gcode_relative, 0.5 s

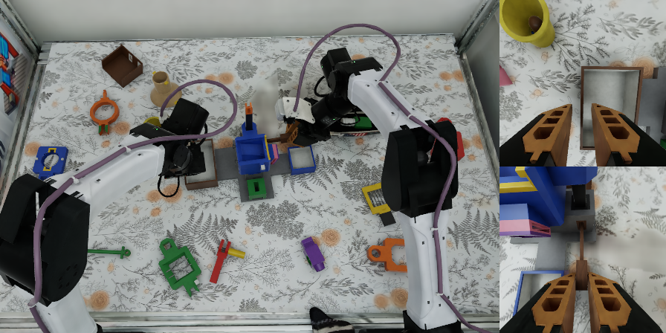R 453 -99 32, -11 62 -78, 99 12 -5, 12. L 383 150 38, 33 6 -94, 15 -99 -1, 22. Camera 5 -2 845, 42 0 -91, -1 -100 -1

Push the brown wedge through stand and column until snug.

T1 G91 G1 X0.1 Y0.2 Z0.0 A0.1 B-0.1 C0.0 S0.0
T2 G91 G1 X-0.1 Y-0.4 Z-0.4 A0.1 B0.1 C0.1 S21.7
